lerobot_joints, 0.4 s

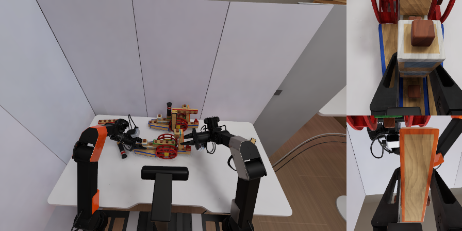R joints 15 112 -75 8 75 134, 335 -70 170, -10 97 -20, -100 -9 4, 31. L joints -8 122 -81 35 -60 76, 361 138 63, -2 -87 -50, -100 1 2, 32. Camera -100 -13 808, 70 -1 -72, 3 -100 4
{"right_j1.pos": 14.9, "right_j2.pos": 112.5, "right_j3.pos": -75.4, "right_j4.pos": 8.2, "right_j5.pos": 74.9, "right_j6.pos": 134.2, "right_grip.pos": 32, "left_j1.pos": -7.5, "left_j2.pos": 121.8, "left_j3.pos": -80.7, "left_j4.pos": 35.2, "left_j5.pos": -60.0, "left_j6.pos": 76.5, "left_grip.pos": 33}

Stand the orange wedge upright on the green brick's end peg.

{"right_j1.pos": 12.9, "right_j2.pos": 114.1, "right_j3.pos": -71.8, "right_j4.pos": 0.8, "right_j5.pos": 72.7, "right_j6.pos": 134.5, "right_grip.pos": 0, "left_j1.pos": -7.5, "left_j2.pos": 121.8, "left_j3.pos": -80.7, "left_j4.pos": 35.2, "left_j5.pos": -60.0, "left_j6.pos": 76.5, "left_grip.pos": 0}
